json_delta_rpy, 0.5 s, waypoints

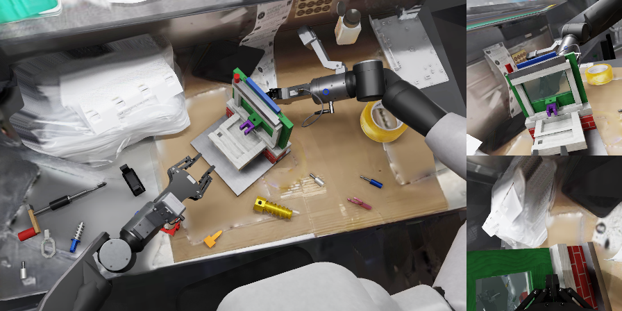R 512 -143 104, 32 80 -51, 3 -54 -84, 0. L 402 26 131, 51 -83 -21, -84 -44 -31, 31. Camera 108 61 1099, 29 -10 -95, -34 -94 0

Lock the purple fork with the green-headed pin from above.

{"right": {"position": {"x": 4.3, "y": -5.2, "z": 2.3}, "rotation": {"roll": -0.3, "pitch": -0.5, "yaw": -0.6}}, "left": {"position": {"x": -85.6, "y": 113.8, "z": -58.4}, "rotation": {"roll": -0.3, "pitch": 7.4, "yaw": 7.0}, "grip": 0.43}}
